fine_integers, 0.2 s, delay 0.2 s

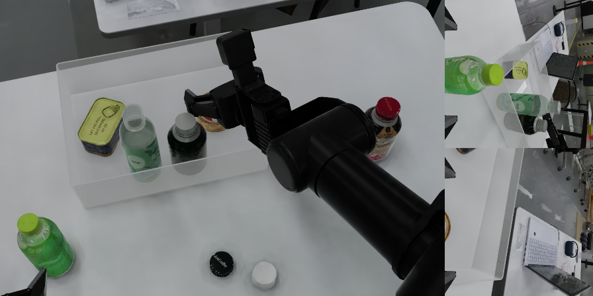R 734 -91 109, 83 23 -50, 27 -96 0, 98. L 478 253 128, 78 -46 -43, -51 -86 -1, 91. Camera 157 35 867, 50 -12 -85, -24 -97 0
73388,-9142,10905,-25895,-3503,-14880,9806,47843,25341,12812,23576,-6515,14885,9098

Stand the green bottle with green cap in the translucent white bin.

70462,-10236,13666,-25875,-3559,-14903,9788,51345,22946,11166,23485,-6441,14909,8474
